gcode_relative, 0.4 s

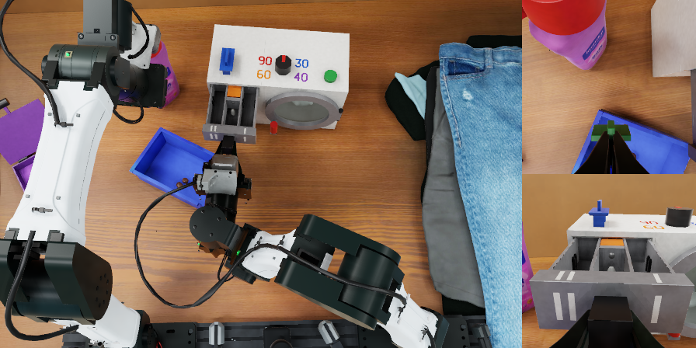R 341 83 142, 99 -11 -1, -11 -99 0, 20. L 420 215 218, 42 -7 -91, -13 -99 2, 3. Camera 28 28 894, 33 -1 -95, -2 -100 0

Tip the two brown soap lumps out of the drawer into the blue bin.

T1 G91 G1 X0.0 Y0.0 Z0.0 A0.0 B0.0 C0.0 S0.0
T2 G91 G1 X3.1 Y-44.6 Z-7.6 A-0.2 B-0.2 C0.1 S0.0
